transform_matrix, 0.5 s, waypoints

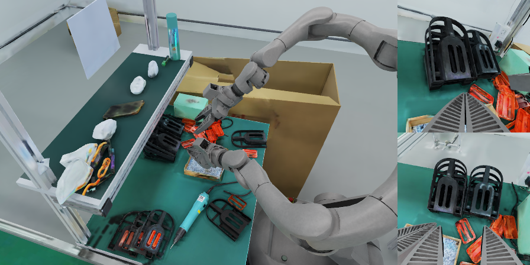R 666 -104 138, 60 15 -78, 25 -97 0, 70. L 678 -20 63, 70 -47 -54, -33 -88 33, 0. Camera 426 727 983, 19 -67 -72, -96 -27 0
right matrix: 0.760 0.246 0.601 0.666 0.194 -0.969 0.152 -0.104 0.620 0.001 -0.785 0.138; gripper: 0.070
left matrix: 0.634 -0.330 0.700 0.678 0.056 -0.883 -0.467 -0.020 0.772 0.335 -0.541 0.063; gripper: 0.000

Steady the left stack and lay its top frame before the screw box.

right matrix: 0.707 0.086 0.702 0.741 0.051 -0.996 0.070 -0.031 0.706 -0.014 -0.708 0.121; gripper: 0.072
left matrix: 0.634 -0.331 0.699 0.685 0.055 -0.882 -0.468 -0.023 0.772 0.335 -0.541 0.058
